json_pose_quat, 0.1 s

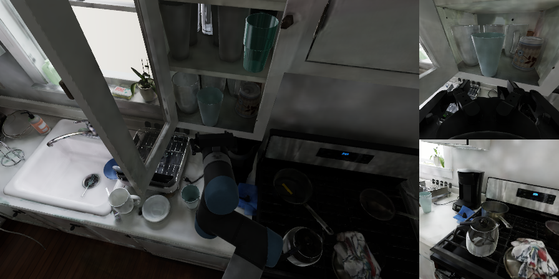R 590 86 559, 89 25 -37, 27 -96 0, 84. Camera 148 5 1131, 59 12 -80, 20 -98 0
{"arm": {"position": [0.590, 0.086, 0.559], "rotation": [0.079, -0.821, -0.113, -0.554], "gripper": 0.084}}

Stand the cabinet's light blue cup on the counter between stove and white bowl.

{"arm": {"position": [0.601, 0.085, 0.558], "rotation": [0.082, -0.819, -0.123, -0.555], "gripper": 0.085}}
